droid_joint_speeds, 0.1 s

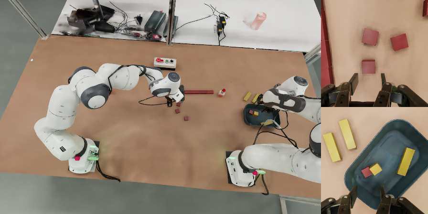R joints 6 -16 -29 -160 -12 144 40, 350 -652 129, -1 0 -100, -77 -64 1, 47. L joints -39 43 -20 -97 21 133 17, 383 -24 35, -1 2 -100, -100 -8 1, 47. Camera -141 14 1178, 39 1 -92, 8 -100 2

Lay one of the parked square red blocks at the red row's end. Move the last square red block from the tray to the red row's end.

[0.02, -0.01, -0.02, 0.00, -0.01, -0.01, 0.01, 0.46, 0.00, 0.00, 0.00, -0.01, 0.00, -0.01, 0.00, 0.47]
